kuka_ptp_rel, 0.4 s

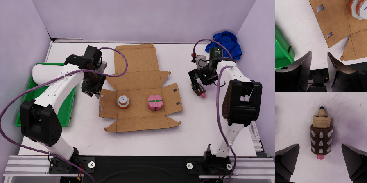R joints -4 109 81 -42 -13 -31, 406 -316 57, 35 21 -91, 49 -87 -1, 85. L joints -19 92 82 -67 -1 -3, 288 213 147, 24 -6 -97, -27 -96 0, 31. Camera -178 9 943, 52 1 -85, 1 -100 0

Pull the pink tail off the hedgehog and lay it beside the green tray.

R: PTP_REL {A1 0.05, A2 1.14, A3 -2.11, A4 3.13, A5 0.19, A6 -0.06}
R: GRIP(84.8)
L: GRIP(32.4)
